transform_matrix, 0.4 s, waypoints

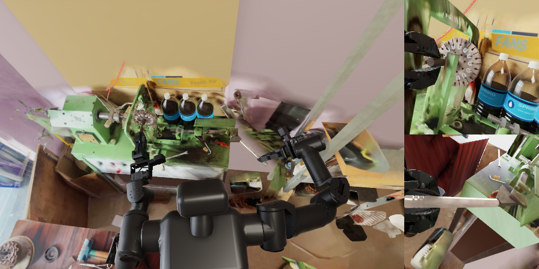R 411 -339 193, 7 70 -71, 51 -63 -58, 24. L 551 298 329, 99 7 -7, -5 -29 -96, 16. Camera -102 -10 1449, 48 -1 -87, -7 -100 -2
right matrix: 0.858 0.509 0.071 0.411 0.318 -0.635 0.704 -0.339 0.404 -0.582 -0.706 0.193; gripper: 0.024
left matrix: 0.090 -0.046 0.995 0.551 -0.955 -0.288 0.073 0.298 0.284 -0.956 -0.070 0.329; gripper: 0.016

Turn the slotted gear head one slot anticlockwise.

right matrix: 0.875 0.467 0.126 0.405 0.258 -0.672 0.695 -0.329 0.409 -0.575 -0.708 0.193; gripper: 0.019
left matrix: 0.092 -0.047 0.995 0.549 -0.954 -0.289 0.075 0.300 0.284 -0.956 -0.072 0.329; gripper: 0.032
